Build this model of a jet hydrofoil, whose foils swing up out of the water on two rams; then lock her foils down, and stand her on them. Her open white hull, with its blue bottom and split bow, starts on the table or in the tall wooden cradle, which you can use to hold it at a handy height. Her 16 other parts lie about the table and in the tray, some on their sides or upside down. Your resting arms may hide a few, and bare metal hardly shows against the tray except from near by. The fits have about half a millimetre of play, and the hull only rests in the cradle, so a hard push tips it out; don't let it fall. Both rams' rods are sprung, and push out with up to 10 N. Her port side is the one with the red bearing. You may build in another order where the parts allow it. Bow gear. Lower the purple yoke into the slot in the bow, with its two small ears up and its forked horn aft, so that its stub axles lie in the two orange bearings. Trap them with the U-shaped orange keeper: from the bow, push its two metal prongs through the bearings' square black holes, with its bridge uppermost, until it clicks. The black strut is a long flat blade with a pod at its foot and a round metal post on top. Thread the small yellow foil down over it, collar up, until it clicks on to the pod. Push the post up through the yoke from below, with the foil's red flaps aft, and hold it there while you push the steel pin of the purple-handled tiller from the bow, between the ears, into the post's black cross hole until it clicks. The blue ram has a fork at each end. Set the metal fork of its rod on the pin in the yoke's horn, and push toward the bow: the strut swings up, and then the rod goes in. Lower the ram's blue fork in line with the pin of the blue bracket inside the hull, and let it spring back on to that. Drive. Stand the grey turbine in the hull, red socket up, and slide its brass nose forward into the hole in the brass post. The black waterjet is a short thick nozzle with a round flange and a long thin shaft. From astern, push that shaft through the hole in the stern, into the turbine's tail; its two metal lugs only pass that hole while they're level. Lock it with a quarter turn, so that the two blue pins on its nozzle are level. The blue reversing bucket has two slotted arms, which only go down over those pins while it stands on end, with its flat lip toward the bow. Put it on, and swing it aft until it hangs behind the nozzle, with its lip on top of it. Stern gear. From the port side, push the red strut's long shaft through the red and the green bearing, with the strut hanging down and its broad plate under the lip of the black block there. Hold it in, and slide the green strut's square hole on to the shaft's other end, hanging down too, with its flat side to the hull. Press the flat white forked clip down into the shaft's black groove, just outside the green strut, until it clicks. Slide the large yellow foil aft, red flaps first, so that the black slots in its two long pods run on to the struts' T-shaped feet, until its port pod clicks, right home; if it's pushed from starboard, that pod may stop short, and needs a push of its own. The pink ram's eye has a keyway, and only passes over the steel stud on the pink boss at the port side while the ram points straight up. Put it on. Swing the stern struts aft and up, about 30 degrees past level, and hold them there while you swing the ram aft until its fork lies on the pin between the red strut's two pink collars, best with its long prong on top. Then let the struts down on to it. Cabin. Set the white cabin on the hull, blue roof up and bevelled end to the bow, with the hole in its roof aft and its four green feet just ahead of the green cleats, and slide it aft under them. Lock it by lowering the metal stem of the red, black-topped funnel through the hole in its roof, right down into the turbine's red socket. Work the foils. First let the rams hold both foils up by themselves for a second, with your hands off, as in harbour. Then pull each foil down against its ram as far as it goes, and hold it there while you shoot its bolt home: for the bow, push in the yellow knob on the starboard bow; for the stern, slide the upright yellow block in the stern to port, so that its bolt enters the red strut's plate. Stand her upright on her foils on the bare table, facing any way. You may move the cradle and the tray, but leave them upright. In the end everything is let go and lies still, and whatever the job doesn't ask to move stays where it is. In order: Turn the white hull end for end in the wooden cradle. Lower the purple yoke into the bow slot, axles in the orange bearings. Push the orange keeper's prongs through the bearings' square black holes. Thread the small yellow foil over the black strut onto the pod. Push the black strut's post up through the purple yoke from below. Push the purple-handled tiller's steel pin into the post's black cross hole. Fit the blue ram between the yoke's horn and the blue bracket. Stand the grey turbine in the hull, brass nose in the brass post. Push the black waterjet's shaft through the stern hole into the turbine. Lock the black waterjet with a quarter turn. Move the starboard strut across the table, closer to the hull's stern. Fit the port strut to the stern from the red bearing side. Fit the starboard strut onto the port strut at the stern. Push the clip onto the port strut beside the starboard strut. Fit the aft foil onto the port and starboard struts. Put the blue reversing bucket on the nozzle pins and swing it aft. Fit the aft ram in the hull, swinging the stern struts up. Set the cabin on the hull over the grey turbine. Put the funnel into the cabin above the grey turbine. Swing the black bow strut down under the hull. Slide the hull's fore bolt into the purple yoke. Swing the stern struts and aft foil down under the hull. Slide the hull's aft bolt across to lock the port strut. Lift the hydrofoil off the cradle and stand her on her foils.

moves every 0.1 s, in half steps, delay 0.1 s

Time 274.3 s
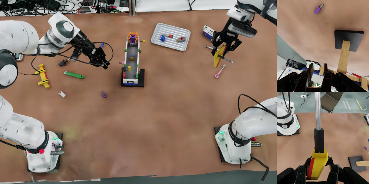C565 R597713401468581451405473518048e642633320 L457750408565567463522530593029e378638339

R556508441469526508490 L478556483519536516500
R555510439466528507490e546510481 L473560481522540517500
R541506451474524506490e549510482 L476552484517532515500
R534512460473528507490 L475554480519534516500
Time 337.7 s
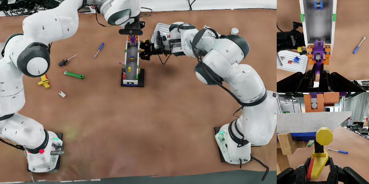C565 R492770449403522501501501600048e579669366 L492734458501596527400500504012e399658363

L500502496
L498502496
L498502496
L498502496
L498502496
L498502496
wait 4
L500500500500500500540
L499498503500500500540
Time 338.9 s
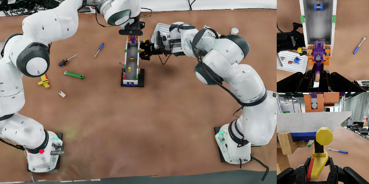C565 R492770449403523501501501600048e579669366 L492734457501596526400500504012e398657363

L500498504502500499540
L500496506502500499540
L501482508502496499537
L502470510501492497525
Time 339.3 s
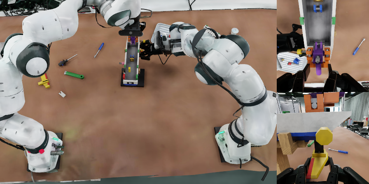C565 R492770449403523501501501600048e579669366 L492735456501597526400500504053e398657363

L501472508498478496513
L500476506496464495500
L501484508494454496500
L506488509494452496500
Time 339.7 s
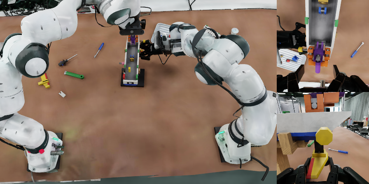C565 R492770449403523501501501600048e579669366 L491733456500597524400502492072e398657362

L509494511493450494500
L514498514493448494500
L516502517493448494500
L516504519493448494500
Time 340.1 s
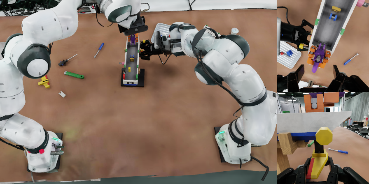C565 R492770449403523501501501600048e579669366 L490732454497598520406504466072e400657362

L516504519493448494500
L516504517493448494500
L516502517493448494500
L516502517493448494500
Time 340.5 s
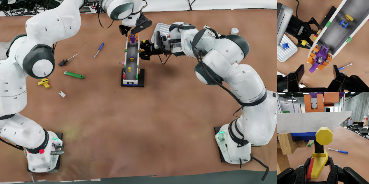C565 R492770449403523501501501600048e579669366 L490732453495599515419505442072e402660363

L516502517493448494500
L514502518493448494500
L513504516495448493500
L513504516495448493500
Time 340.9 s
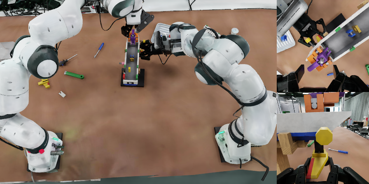C565 R492770449403523501501501600048e579669366 L490732453495599510437505422072e404663365

L512504514493448494500
L512502513493448494500
L514502514493448494500
L514502514494448496500
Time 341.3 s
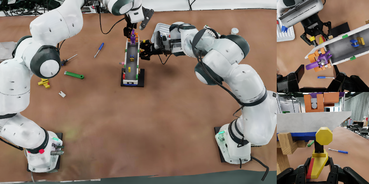C565 R492770449403523501501501600048e579669366 L490733452497600505460503408072e405665366

L512504514494448496500
L514504514494448496500
L512510514497460497500
L510514515499472498500
